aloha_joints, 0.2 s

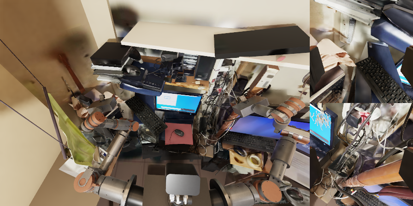R joints 8 39 66 -113 67 130 17, 471 -415 537, 79 3 -61, 32 -87 38, 72. L joints -10 100 68 114 -140 130 22, 473 419 544, 94 1 -35, 10 -96 25, 72. Camera -86 77 1183, 63 4 -77, 5 -100 -2
[-0.176, 1.739, 1.190, 1.987, -2.437, 2.262, 0.392, 1.00, 0.147, 0.682, 1.150, -1.976, 1.172, 2.266, 0.289, 1.00]

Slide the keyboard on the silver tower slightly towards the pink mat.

[-0.175, 1.739, 1.192, 1.987, -2.436, 2.262, 0.392, 0.99, 0.141, 0.686, 1.145, -1.979, 1.165, 2.262, 0.294, 1.00]
